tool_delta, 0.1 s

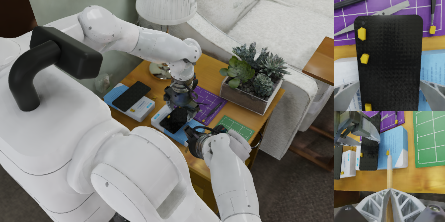R 81 956 654, -23 75 62, 64 59 -49, 7. L 53 1033 843, 0 100 0, 76 0 -65, 75. Camera 1089, 0 77 64, 100 0 0

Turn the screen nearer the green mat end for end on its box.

R500500500500500500493 L500501499500500520493
